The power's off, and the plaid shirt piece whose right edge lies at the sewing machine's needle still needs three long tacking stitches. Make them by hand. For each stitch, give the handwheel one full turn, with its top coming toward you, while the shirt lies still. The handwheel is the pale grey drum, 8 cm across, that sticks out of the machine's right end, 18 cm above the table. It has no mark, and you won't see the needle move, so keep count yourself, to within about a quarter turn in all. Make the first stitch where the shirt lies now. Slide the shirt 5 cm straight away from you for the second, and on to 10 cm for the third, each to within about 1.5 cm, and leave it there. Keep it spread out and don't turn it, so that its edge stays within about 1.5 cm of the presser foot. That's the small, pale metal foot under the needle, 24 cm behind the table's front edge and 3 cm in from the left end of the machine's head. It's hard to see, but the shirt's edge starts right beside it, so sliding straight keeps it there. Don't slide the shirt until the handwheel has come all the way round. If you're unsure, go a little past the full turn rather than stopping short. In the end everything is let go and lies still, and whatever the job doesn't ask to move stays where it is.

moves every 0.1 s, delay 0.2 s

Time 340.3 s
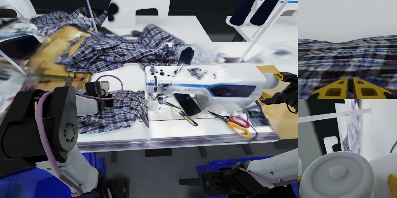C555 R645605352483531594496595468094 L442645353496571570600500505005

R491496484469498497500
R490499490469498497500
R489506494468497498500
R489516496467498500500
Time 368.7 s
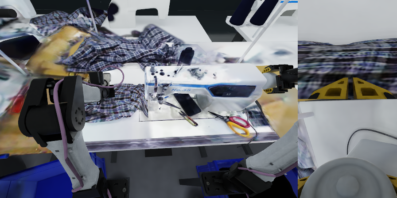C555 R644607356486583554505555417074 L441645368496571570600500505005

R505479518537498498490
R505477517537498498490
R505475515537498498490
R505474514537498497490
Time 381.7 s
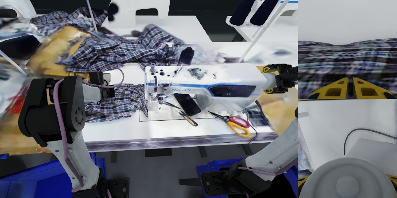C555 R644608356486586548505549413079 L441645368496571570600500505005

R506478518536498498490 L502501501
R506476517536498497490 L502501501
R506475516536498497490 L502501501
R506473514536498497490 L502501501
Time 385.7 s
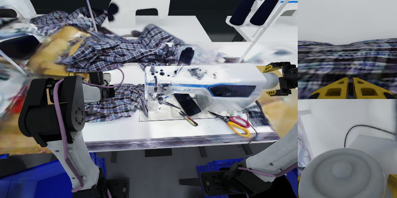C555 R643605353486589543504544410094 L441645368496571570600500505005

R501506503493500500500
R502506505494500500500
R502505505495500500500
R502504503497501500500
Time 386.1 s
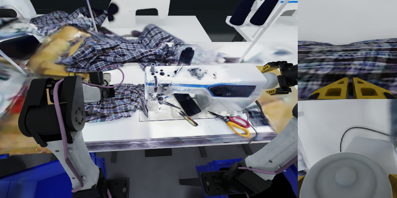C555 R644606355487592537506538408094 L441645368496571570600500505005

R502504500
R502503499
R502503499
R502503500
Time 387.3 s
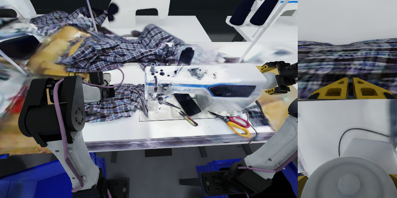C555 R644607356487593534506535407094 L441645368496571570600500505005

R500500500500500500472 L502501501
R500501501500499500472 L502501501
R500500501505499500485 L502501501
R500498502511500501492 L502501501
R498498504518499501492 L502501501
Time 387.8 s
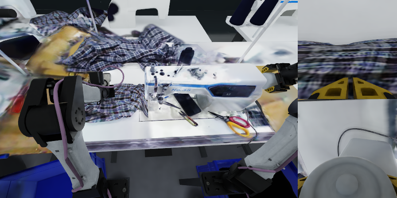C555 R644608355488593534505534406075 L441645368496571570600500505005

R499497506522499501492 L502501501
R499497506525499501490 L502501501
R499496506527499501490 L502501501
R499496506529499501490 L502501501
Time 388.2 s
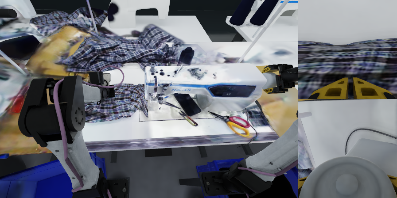C555 R644607356487586549505549413075 L441645368496571570600500505005

R498495506529499501490 L502501501
R498495506529499501490
R498495505529499501490
R498495505529499501490
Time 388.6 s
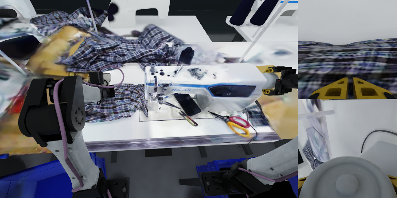C555 R644606357485569571504572431075 L441645368496571570600500505005

R498495504528499501490
R498495503528499502490
R498495503528500502490
R498495503529500502490
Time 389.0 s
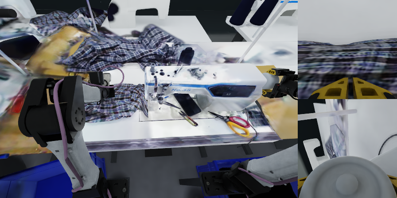C555 R644605357484546587503589454075 L441645368496571570600500505005

R498494503529500501490
R499494502529500502490
R499494501529500502490
R499494500526500501490
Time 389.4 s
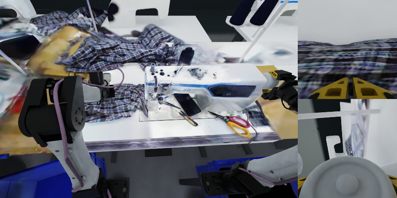C555 R644604358483516597501599484075 L441645368496571570600500505005

R500495500523501501490
R500496500515503501490
R500497500509503501490
R500499500504504501490
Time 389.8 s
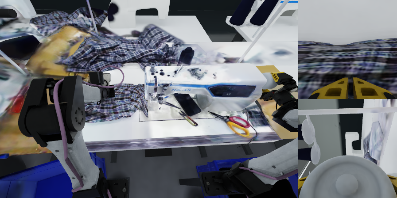C555 R644603358480495598499600505075 L441645368496571570600500505005

R500499500502504500490
R500500500502504500490
R500500500502504500490
R501499500502504500490
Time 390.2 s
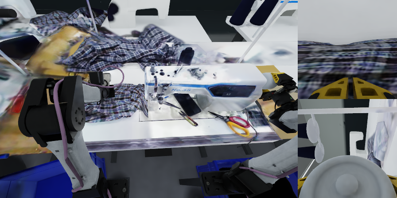C555 R644602358480491598499600509075 L441645368496571570600500505005

hold
hold
hold
hold
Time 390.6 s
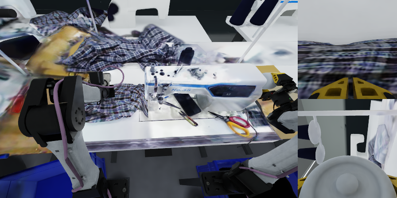C555 R644602358483490598500599510075 L441645368496571570600500505005

hold
hold
R500500499500500501521 L500500501
R500500498500499501521 L500498501
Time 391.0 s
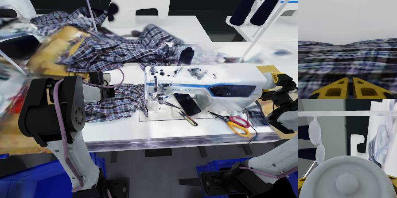C555 R644602358483489598500599511075 L441645368496571570600500505005

R500501493498499500514 L500494504
R499501488495497498500 L500490507
R499501480492496497500 L500484512
R498497475490495496500 L499477516
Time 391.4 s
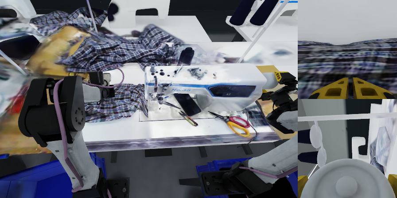C555 R645603358487489599496599510093 L441645368496571570600500505005

R498492469489494494500 L498466520503499500540
R498490468488493493500 L498456525505499501540
R497492469488492494500 L495448523507499501540
R494495472488491496500 L490440523511498502540
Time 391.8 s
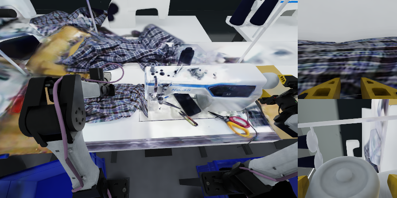C555 R648603352490499600495600500093 L442644368498577564600499504033

R492497477490491497500 L491434526515498502540
R491494484494490497500 L491435529518498502523
R492488486497490496500 L491432532520499502508
R492485489500491495500 L492434536522499502500
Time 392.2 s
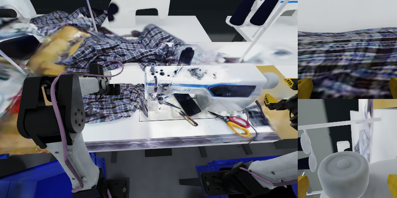C555 R650604344491513599495599487093 L442643365499583555600498505089

R492481492502491494500 L492435538523499503500
R491479494504491494500 L493437540524500503500
R492478496505491493500 L494438541524500503500
R492477496505492493500 L494438542525500503500
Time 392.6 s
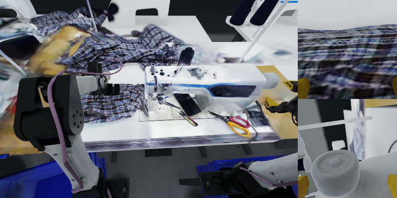C555 R650607342489518598493598481093 L442642363498585552600498506093

R493476496505492493500 L494437542525500503500
R495477493504493494500 L494436539524500502500
R496483492502494496500 L495444533521500502500
R496493492499495499500 L496459525516500501500
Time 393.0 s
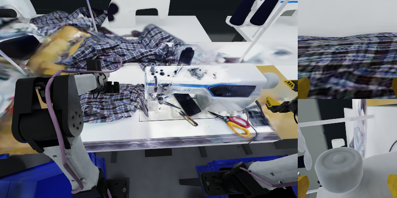C555 R650603342488517598497598482093 L441636365498583556600499506093

R496499492497496501500 L498473518512500501500
R495501494497496502500 L499481515510501501500
R496500493497497502500 L500482515509501501500
R497498493497497502500 L500482515510501500500
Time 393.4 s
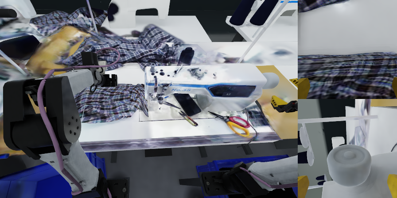C555 R651600339486519597501598481093 L440627369496578563600500506093

R497498493497497501500 L500482516510501500500
R496498495499497501500 L499482517510501501500
R494500497500497502500 L499482517510500501500
R494500498500497502500 L499482516510500501500
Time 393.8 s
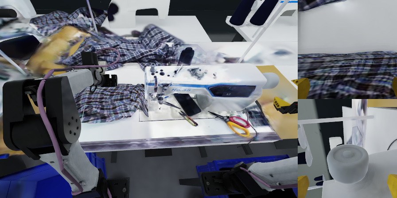C555 R652599338486522597501598478093 L440627369496578562600500506093

R495500498500497502500 L499485514509500501500
R495499499501497502500 L500488511507500501500
R496498499 L500492508505500500500
R498498500 L500496505503500500500
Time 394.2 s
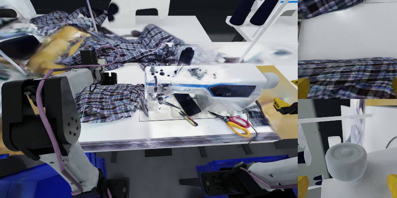C555 R651600337485523596500597477093 L439624371495574567600500506093

L501499503
hold
hold
L501502499
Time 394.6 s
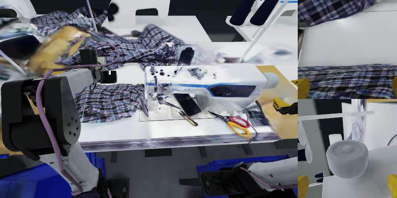C555 R650599337483521596500598478093 L439622373495572570600501506093

L501502499
L501502499
L501502499
L501502499
L501502499
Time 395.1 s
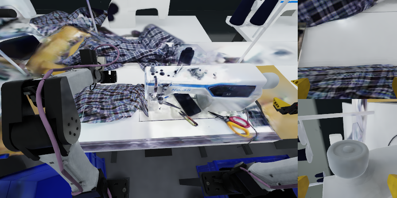C555 R650599337483521596500598479093 L439622373495572570600500507093

L501502499
L500502499
L500502499
L500502499
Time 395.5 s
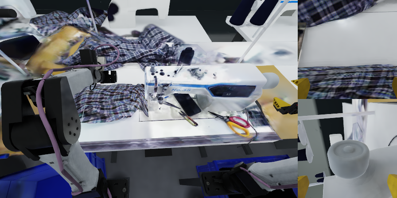C555 R650599337483521596500598479093 L439622373495572570600500507093

L501502499
hold
hold
hold
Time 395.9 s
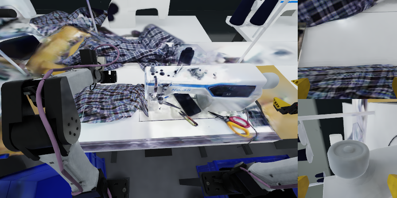C555 R650599337483521596500598479093 L439622373495572570600500507093

hold
hold
hold
hold
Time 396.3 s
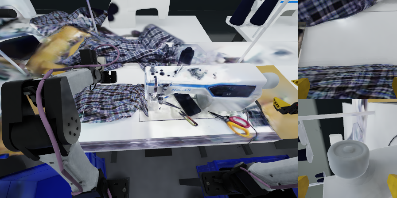C555 R650599337483521596500598479093 L439622373495572569600500507093

done
